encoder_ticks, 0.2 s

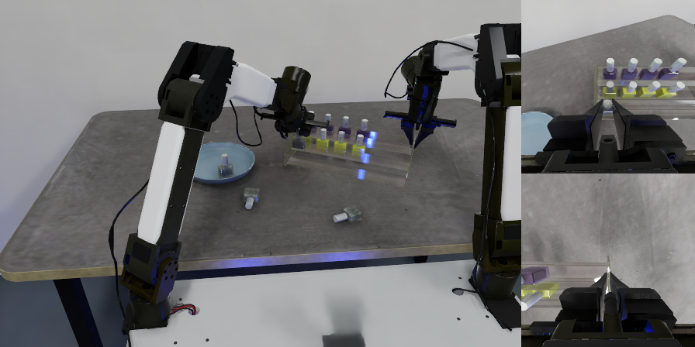R joints 1 111 91 -58 5 27, 417 -314 79, 17 -8 -98, -46 -89 0, 4. L joints -38 119 90 -11 -10 -7, 472 -26 105, 67 -32 -67, -44 -90 -1, 15. Camera -478 156 581, 84 -7 -53, -9 -100 -1
2054,3314,3086,1390,2100,2356,4,1616,3405,3067,1924,1936,1973,15

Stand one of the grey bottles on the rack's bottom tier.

2054,3314,3086,1390,2100,2356,0,1614,3420,3036,1991,1943,1979,0
